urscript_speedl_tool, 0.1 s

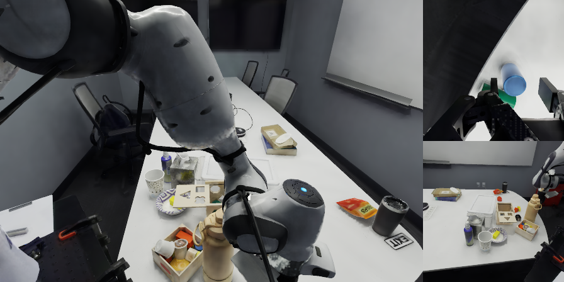R 154 582 274, -2 100 -1, -52 0 85, 51. Camera 666, 0 46 89, 100 0 0

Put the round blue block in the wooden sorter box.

speedl(in_tool([0.000, -0.002, 0.029, 0.00, 0.00, 0.00]), a=5)
rq_move(104)
